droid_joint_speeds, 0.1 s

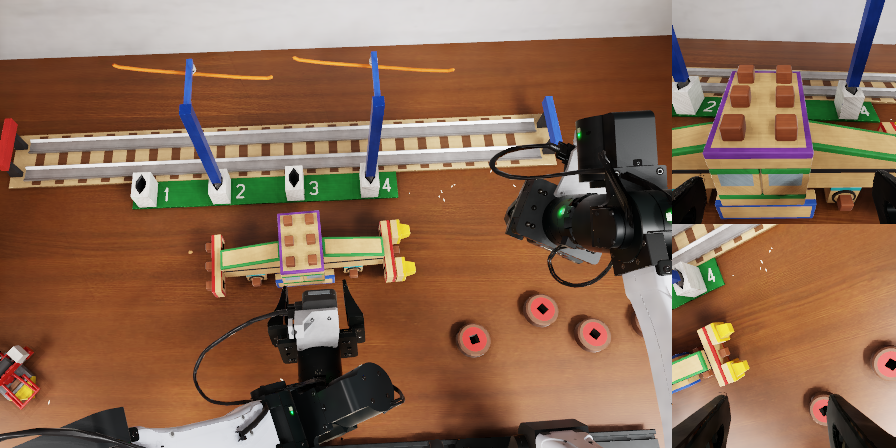R joints 2 74 83 -75 -5 25, 281 -227 257, 39 11 -92, -34 -91 -25, 48. L joints -71 82 26 14 -69 -42, 234 45 134, 97 4 -26, 5 -100 4, 81. Camera 29 22 899, 37 -1 -93, -4 -100 0

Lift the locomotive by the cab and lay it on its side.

[0.00, 0.00, 0.00, 0.00, 0.00, 0.00, 0.48, 0.00, 0.14, -0.17, 0.44, 0.00, 0.04, 0.12]
